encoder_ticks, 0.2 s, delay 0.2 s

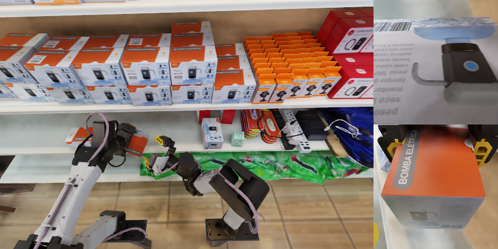R joints 46 92 26 71 -12 -44, 266 97 105, 53 84 8, 58 -43 69, 94. L joints -5 60 56 -38 2 -68, 313 198 132, 73 -9 -67, 58 -43 69, 70. Camera -111 -55 748, 62 0 -78, -1 -100 -1
2571,3097,2342,2856,1915,1552,94,1993,2728,2683,1613,2074,1280,70

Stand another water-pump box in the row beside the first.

2588,3124,2391,2817,1934,1565,94,1993,2728,2683,1613,2074,1280,50
